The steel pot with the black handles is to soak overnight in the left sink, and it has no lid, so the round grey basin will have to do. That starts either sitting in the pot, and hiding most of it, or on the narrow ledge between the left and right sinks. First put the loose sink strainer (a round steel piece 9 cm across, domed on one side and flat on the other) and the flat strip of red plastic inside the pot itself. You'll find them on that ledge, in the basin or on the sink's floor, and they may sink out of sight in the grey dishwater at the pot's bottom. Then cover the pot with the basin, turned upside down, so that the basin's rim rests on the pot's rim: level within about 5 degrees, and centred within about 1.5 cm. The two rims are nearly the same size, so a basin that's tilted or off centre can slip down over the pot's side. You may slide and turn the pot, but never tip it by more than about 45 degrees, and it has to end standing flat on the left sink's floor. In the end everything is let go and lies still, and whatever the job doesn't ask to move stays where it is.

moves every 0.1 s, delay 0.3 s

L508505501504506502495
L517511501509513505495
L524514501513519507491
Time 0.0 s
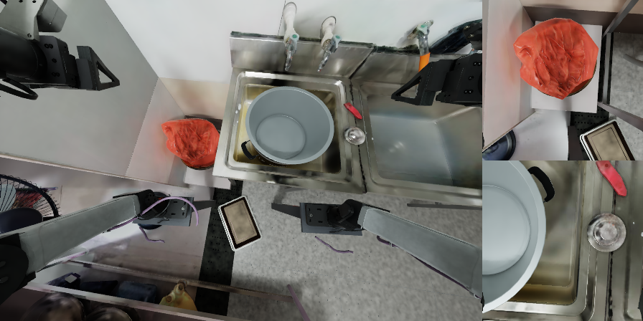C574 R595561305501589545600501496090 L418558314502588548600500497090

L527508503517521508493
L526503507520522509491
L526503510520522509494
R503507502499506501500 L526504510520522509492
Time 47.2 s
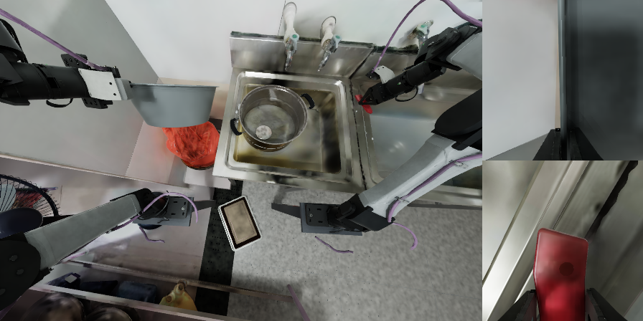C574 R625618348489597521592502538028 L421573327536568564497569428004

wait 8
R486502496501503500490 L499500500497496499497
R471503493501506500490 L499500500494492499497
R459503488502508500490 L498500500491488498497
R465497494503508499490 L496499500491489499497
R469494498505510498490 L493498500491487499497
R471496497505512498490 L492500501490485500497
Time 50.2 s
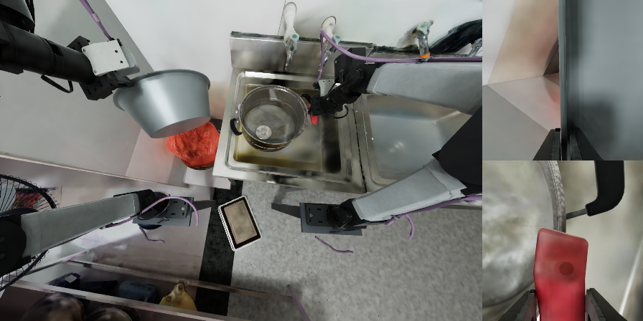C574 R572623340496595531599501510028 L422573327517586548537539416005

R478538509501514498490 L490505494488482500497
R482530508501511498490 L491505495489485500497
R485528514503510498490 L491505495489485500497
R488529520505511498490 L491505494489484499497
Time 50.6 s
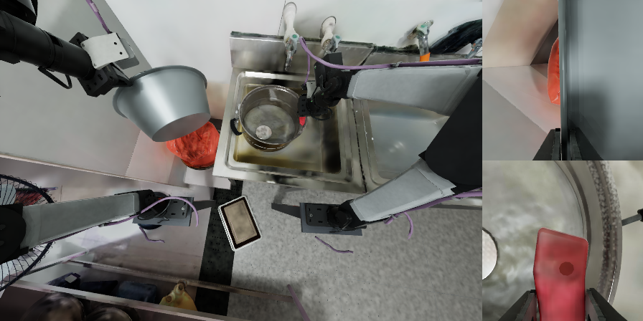C574 R562627340498595532600501503028 L422573328514589543548532418005

R486537522505511498490 L491505494488483499497
R490534515504509498490 L492505493489486500497
R492536512504508498490 L492505493489485500497
R496536514505508499490 L491506492489484499497
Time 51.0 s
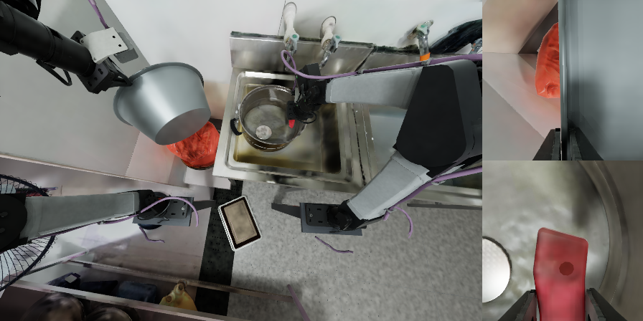C574 R556636343500595532600501497028 L421573328512591539559525423004

R497543517505508499490 L491506492488483498497
R498537513504507498490 L491506492489486499497
R500536509504506498490 L491506492488483497497
R501535507504505498490 L490507491487479495497
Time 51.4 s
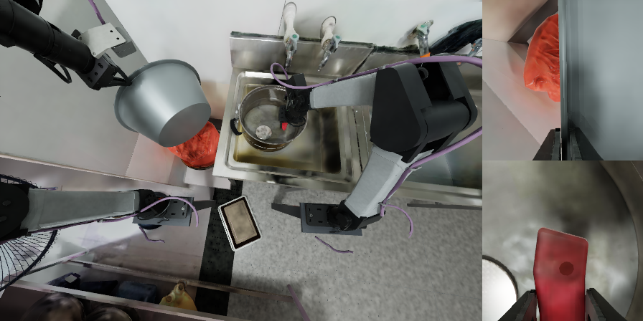C574 R552647346501595533600502492028 L421573328512593535569518429004

R502534507504504498490 L490507491486476493497
R504533505503503497490 L489508490485474491497
R504525503503503497490 L490508489485473489497
R503517504503503498490 L492507489486473487497
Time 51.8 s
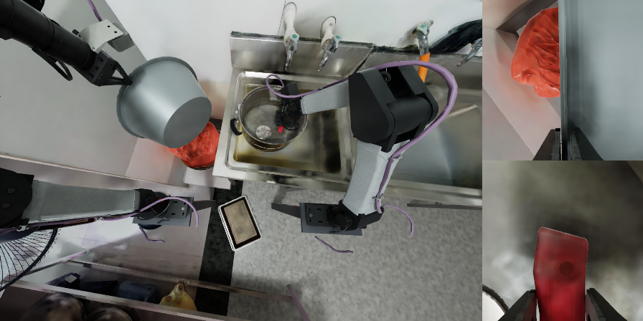C574 R551658347502594533599502489028 L421573329512594531578510439004

R504511504503503498518 L495507488487474485497
R504509503502503497518 L497506489489474483497
R504505501502503497516 L500504489490475482497
R505502499501503497500 L502502490491476480497
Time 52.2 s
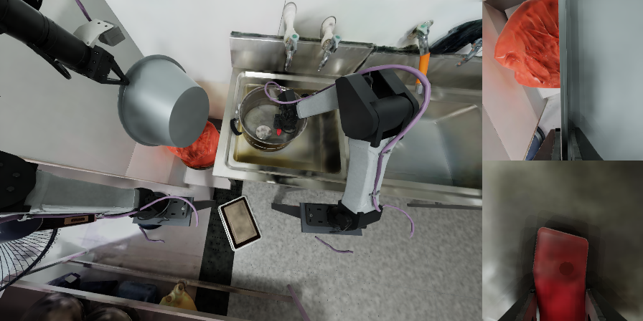C574 R551664348502594534599502489029 L418574329515595526591497459004

R503490491499503497500 L505500490491479480497
R501477485497503497500 L507499490492481479497
R500469481496503497500 L508499490493485481497
R501460477496503497496 L511497490494486480497
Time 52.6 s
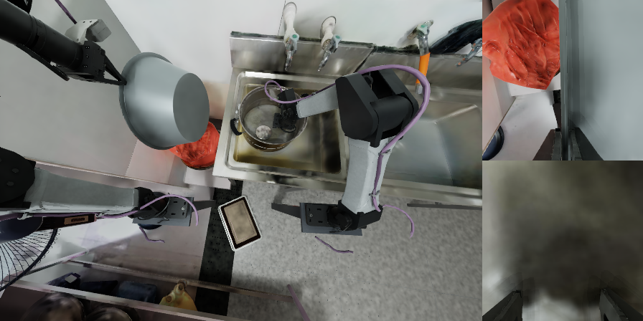C574 R550663349501594535599503489045 L416573329523593527597482481004

R503460472494503497500 L513495490495487479497
R506469468493503497500 L513495489496488480497
R510474462492503497490 L515493488497489479497
R513478456491503498490 L516490488499489478497
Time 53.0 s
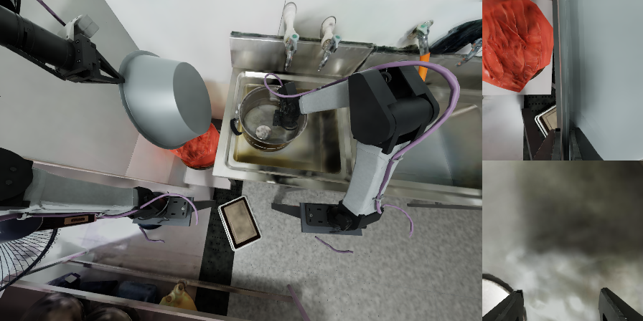C574 R548653346501594533599503489043 L417572329532590531595468496004

R513480457492502498495 L516486489500490479497
R520487460494502498500 L518483490502489478497
R528495462496502498500 L520482491503489476497
R528502468497502498500 L519485491502491478497
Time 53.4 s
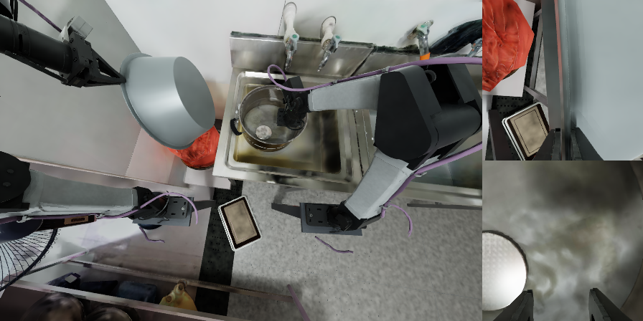C574 R550643338502596528599502488032 L418571328541585534588454507004

R532503471 L519484492503491477497
R536503471 L520482494505491475497
R534506470498501497500 L517485494504492477497
R539509464495501495500 L519483495505492476497
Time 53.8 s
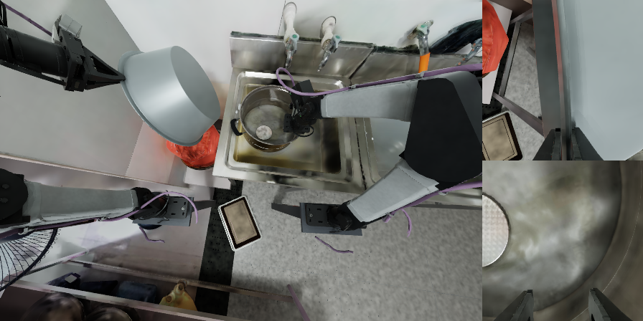C574 R554639328501597526599503488032 L421568327550576541579441515004

R540512460494501495500 L520482496506492475497
R536513461493501495500 L518484496505494477497
R540514456492501494500 L520485496506494476497
R542516453491500494500 L522486498507493474497
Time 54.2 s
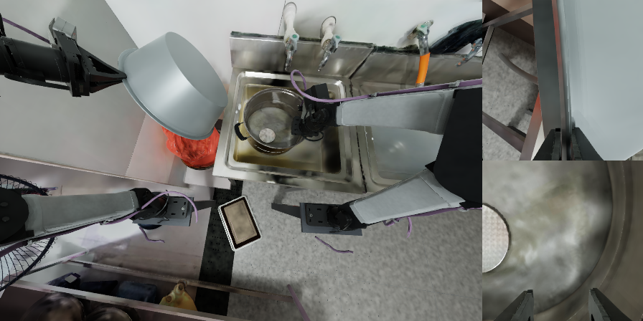C574 R561637324498595531599506488032 L424566326556566549567429519004

R537516455491500494500 L520489497506494477497
R540517451490501494500 L523494498506494476497
R538518450490500494500 L525497500508495476497
R535517452490501495500 L525499499507496478497
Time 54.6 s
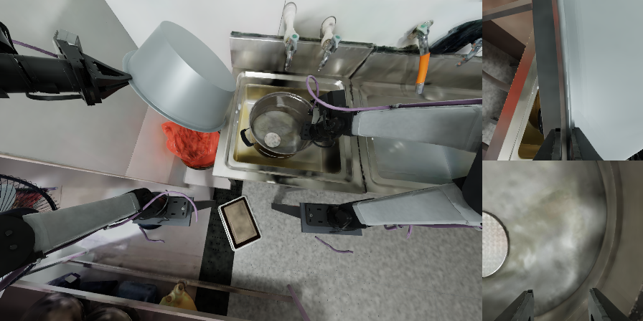C574 R570635319498594534599507488031 L428566324561555557552418523004

R533518452488501495500 L518491501506499484497
R529518454488500495500 L509482506508501490497
R523517458489500496500 L504480506509502494497
R518517460489500496500 L504485502507503496497
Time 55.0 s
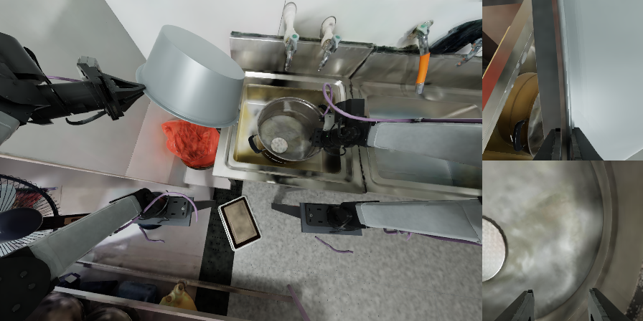C574 R579635312499594535599506487031 L434571322564543563533410528004

R515517464488500496500 L505490499505503496497
R509515469489501496500 L506492498504504497497
R505513472489502496500 L505493498504503498497
R502511474489502496500 L503494498503503499497
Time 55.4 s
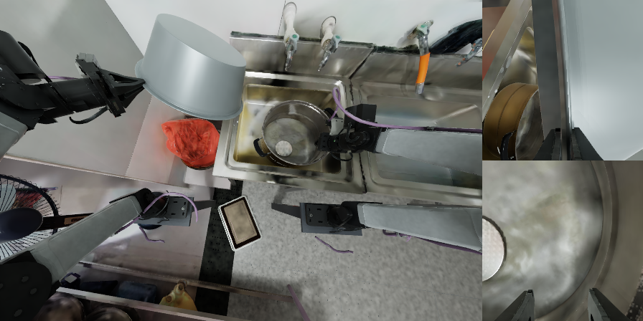C574 R584635308499594535599505488031 L435569324565538566529408525004

R501510476489502496500 L501497499
R501508479489503496500
R502505483491504496500
R502504486492504496500 L499502501
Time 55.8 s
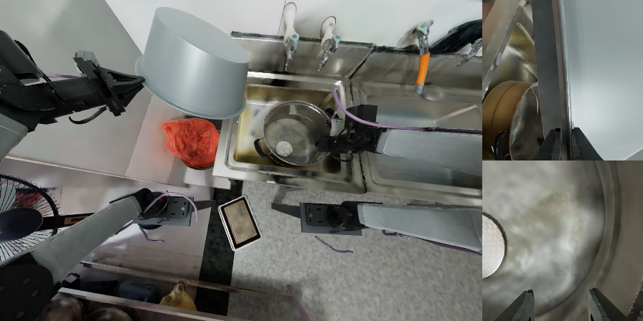C574 R583636307499594533599505490031 L436567323568534565527406521004

R504506485493504496500 L499502501
R505506487494504496500 L499502501
R506506489495504496500 L499502501
R506506489495503496500
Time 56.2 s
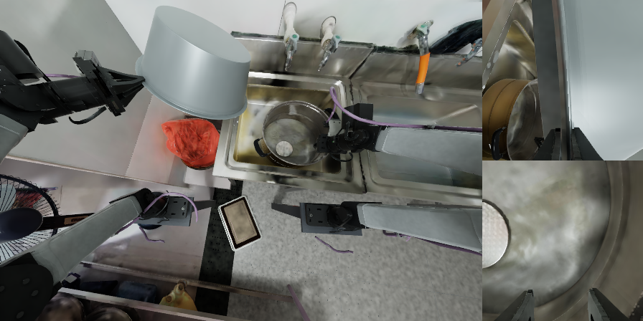C574 R582635306499596529599504490031 L436566323569533564526406521004

R506506489495503497500
R506506490496503497500
R506506490496503497500
R506506491496502497500
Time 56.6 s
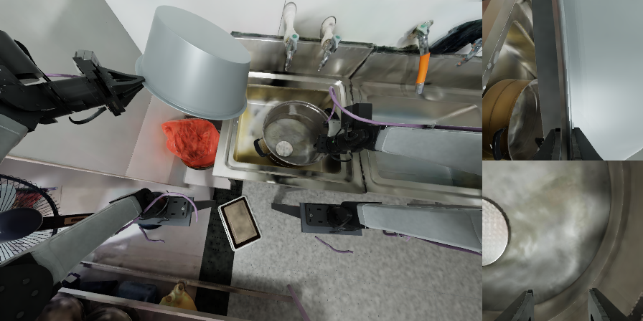C574 R582635305499596528599504489031 L436566323569533564527406520004

R505505492497502497500
R503505493497501498500
R502505493497501499500
R502505493
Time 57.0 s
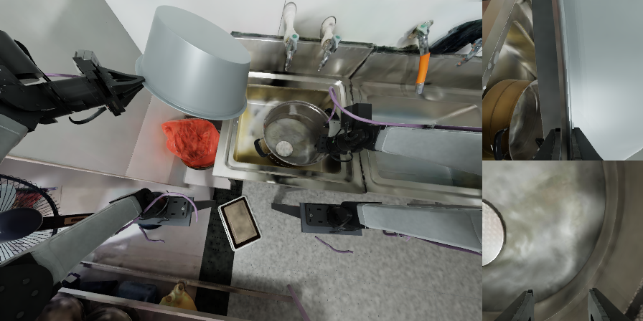C574 R582635305501596527599502487031 L436566323569533564527406520004

R501505493
R501504494
R500504494
R500504494
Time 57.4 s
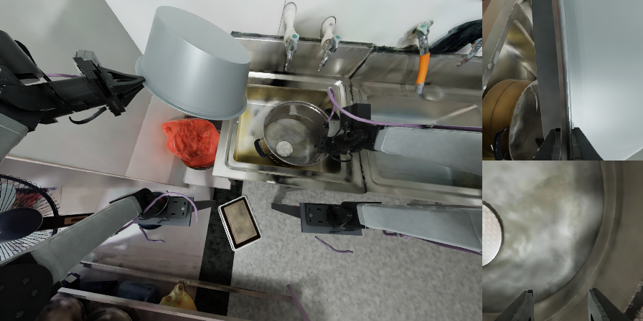C574 R583635305503596527599501487031 L436567323569533564527406520004

R500503495
R500502495
R499502496
R499501497
R499501498
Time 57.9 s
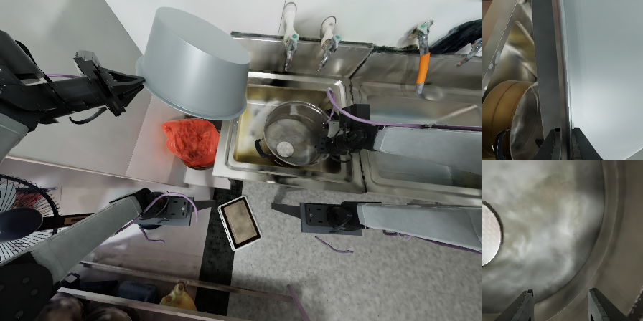C574 R583636304503596526599500487031 L436567323568534565527406521004

hold
hold
hold
hold
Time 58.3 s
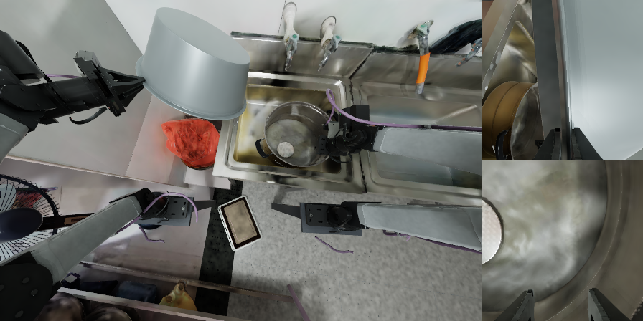C574 R583636303503597525599500487031 L436567323568534565527406521004

hold
R497485502 L514506498500504498497
R495471504 L527512496500508497497
R494457507 L538519495500511495497
R494458513504499500500 L531517494500508495497
R508462512506501500500 L529514496501508495497
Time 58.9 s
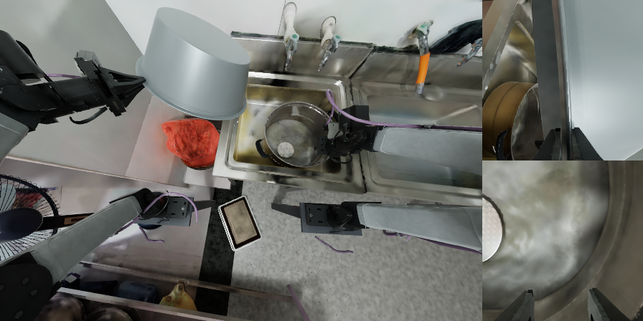C574 R583636302503597523599500486031 L438567323569534564527406520004

R520467510507503500500 L531510498504508495497
R530466510509504500500 L536511498505510495497
R523468517511501500500 L530510498504509495497
R522467519512499499500 L529511500503508495497
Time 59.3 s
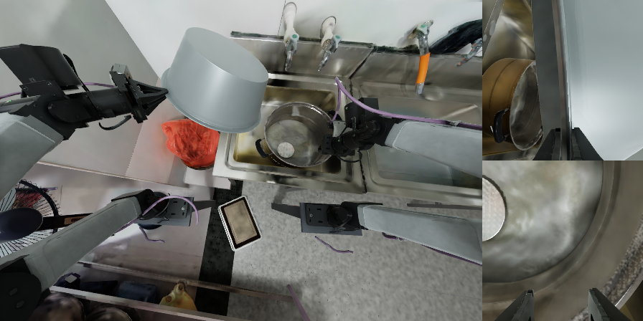C574 R584629298503599516599500483031 L448574321577533554526406521004

R525466519512499499500 L530511502503508495497
R532463517512500499500 L537514501504510494497
R525466520512499499500 L530511500504508495497
R524466519512498499500 L528510501504507495497
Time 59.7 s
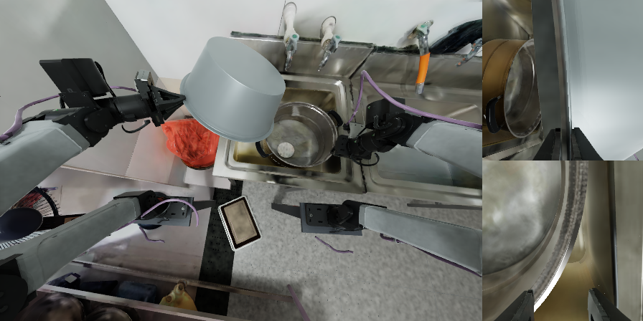C574 R593625294505599513597499475031 L459579320584529546524404517004

R527466517512498499500 L530508504505507494497
R535463516512500498500 L537510505506509494497
R528466519513498497500 L530508502505507495497
R527465519512497497500 L529507503506506495497
